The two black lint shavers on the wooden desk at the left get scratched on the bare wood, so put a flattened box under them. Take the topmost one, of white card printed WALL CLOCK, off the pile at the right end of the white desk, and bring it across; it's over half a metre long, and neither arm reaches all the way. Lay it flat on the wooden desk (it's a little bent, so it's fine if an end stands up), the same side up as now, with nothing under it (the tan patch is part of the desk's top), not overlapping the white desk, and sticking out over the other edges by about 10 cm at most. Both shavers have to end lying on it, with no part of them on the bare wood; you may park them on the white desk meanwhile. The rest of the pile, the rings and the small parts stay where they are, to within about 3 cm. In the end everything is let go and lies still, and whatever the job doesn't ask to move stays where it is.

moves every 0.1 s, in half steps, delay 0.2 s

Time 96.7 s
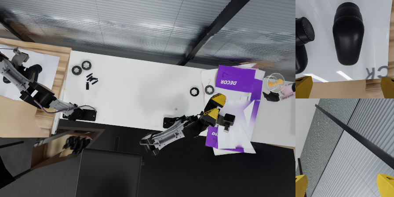C583 R594705268514414549554548569079 L357805314500600499595499470078

hold
hold
hold
hold
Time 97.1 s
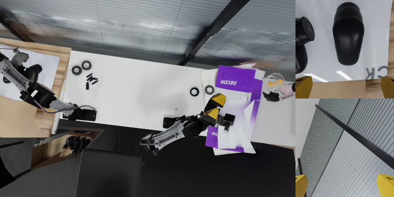C583 R594705268514414549554548569079 L357805314500600499595499470078

hold
hold
hold
hold
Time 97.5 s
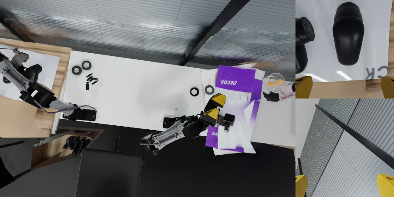C583 R594705268514414549554548569079 L357805314500600499595499470078

done
